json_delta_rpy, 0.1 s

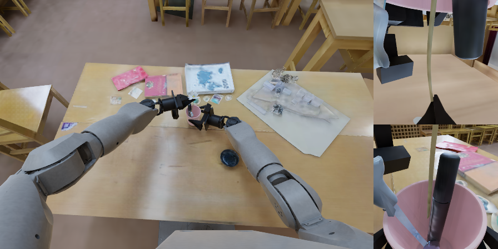R 641 26 71, 42 88 -22, 90 -43 0, 74. L 652 33 193, 28 -96 -6, 96 28 -8, 0. Base. Head 0 63. Camera 162 58 902, 45 1 -89, 0 -100 -1

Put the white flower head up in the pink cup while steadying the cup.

{"right": {"grip": 0.60}, "left": {"position": {"x": 0.0, "y": -0.2, "z": -7.8}}}
